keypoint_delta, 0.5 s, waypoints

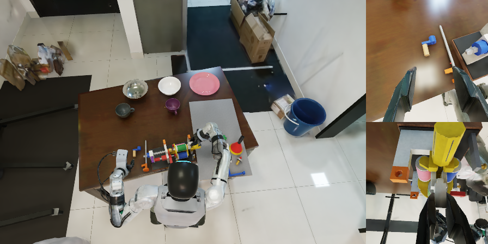R 52 1099 514, -57 81 -13, 24 2 -97, 14. L -287 1085 408, 11 62 78, 99 -1 -13, 50. Camera 1235, 0 86 51, 100 0 0

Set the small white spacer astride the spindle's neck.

R497506499505501481499499507 L501500501502501499493500499
